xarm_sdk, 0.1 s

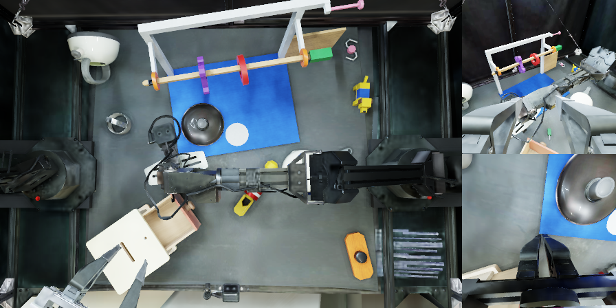R 30 135 16, 23 9 -97, 28 -96 -3, 0. L -128 149 394, 81 -47 -34, -50 -87 1, 40. Camera 3 -10 870, 6 1 -100, 0 -100 -1
right.set_servo_cartesian([29.7, 134.7, 15.8, -178.4, -14.2, 16.0])
right.set_gripper_position(0)
left.set_servo_cartesian([-127.6, 148.7, 394.2, 178.6, -70.0, -28.6])
left.set_gripper_position(545)

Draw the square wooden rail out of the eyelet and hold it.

right.set_servo_cartesian([62.7, 134.0, 16.0, -178.5, -15.0, 13.7])
left.set_servo_cartesian([-127.6, 148.6, 394.0, 178.9, -70.0, -28.9])
left.set_gripper_position(543)
